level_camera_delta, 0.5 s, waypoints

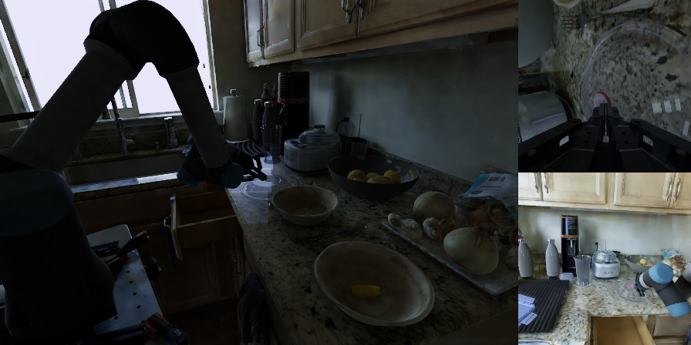R -5 364 887, 73 64 23, -61 77 -20, 1. Camera 424, -2 37 93, 100 4 0

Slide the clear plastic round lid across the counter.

R464500500500501501499
